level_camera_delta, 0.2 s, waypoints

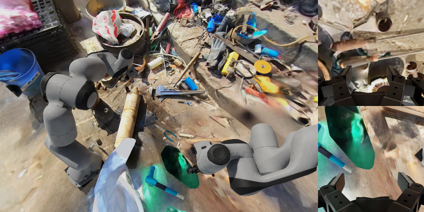R 188 946 145, 1 100 2, 96 -1 27, 85. L -270 1121 814, -25 94 23, -68 0 -73, 56. Camera 1253, -1 89 45, 100 1 0

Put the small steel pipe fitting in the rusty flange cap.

R500500500 L487504470503505504501
